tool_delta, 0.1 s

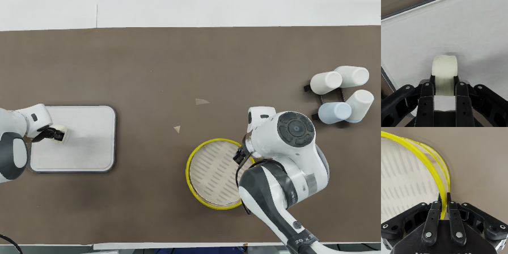R 155 791 9, -9 99 -10, 69 14 71, 12. L -474 837 64, 1 100 1, 96 -1 -28, 26. Camera 896, -2 99 10, 100 2 0

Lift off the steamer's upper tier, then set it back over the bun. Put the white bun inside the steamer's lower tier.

R494509458499500500488 L501528448500499518474
